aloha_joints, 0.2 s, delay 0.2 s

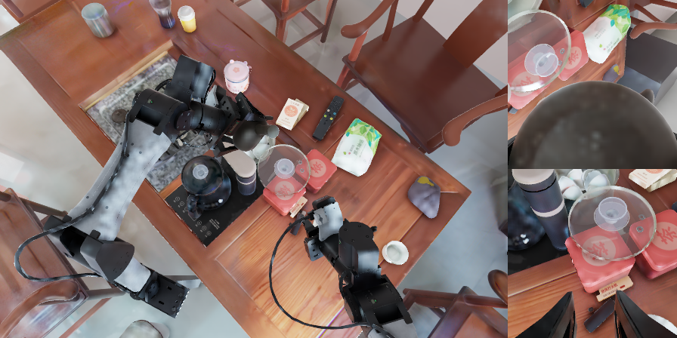R joints 40 87 64 -15 -9 -5, 322 -3 199, 49 62 -61, 77 -64 -3, 28. L joints -1 102 106 -63 37 -64, 424 205 287, 42 -61 -68, 62 -35 70, 90. Camera 150 60 896, 30 14 -94, 43 -90 0
[-0.012, 1.780, 1.859, -1.094, 0.645, -1.122, 0.92, 0.699, 1.518, 1.114, -0.266, -0.161, -0.087, 0.29]

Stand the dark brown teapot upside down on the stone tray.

[0.216, 1.901, 1.958, -1.067, 0.433, -0.767, 0.79, 0.850, 1.719, 1.186, -0.598, 0.315, 0.015, 0.28]
